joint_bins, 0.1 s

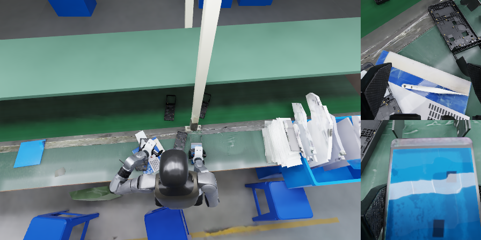R joints 14 -11 16 -33 22 40 -25, 241 -130 15, 81 -1 -59, -4 -100 -3, 81. L joints -3 61 14 -48 -74 66 2, 238 124 126, 59 -48 -65, -62 -78 2, 80. Camera -107 -19 1131, 47 -1 -88, -3 -100 -1

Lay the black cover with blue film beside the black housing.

124 128 123 117 134 143 124 255 128 128 128 128 128 128 128 255
